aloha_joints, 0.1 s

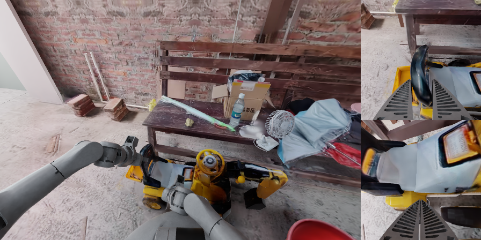R joints -48 4 -36 -72 53 -24 -39, 456 103 227, 48 23 -85, -15 -93 -34, 0. L joints 38 52 28 -105 -75 49 29, 570 258 386, 57 -10 -81, -17 -99 1, 50. Base. Camera 42 28 1059, 80 2 -60, 2 -100 0
[0.669, 0.908, 0.486, -1.826, -1.309, 0.850, 0.514, 0.41, -0.834, 0.072, -0.621, -1.264, 0.925, -0.425, -0.682, 0.00, 0.000, 0.000, 0.000]

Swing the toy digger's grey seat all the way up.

[0.669, 0.908, 0.486, -1.826, -1.309, 0.850, 0.514, 0.06, -0.825, 0.077, -0.622, -1.239, 0.925, -0.414, -0.672, 0.00, 0.000, 0.000, 0.000]
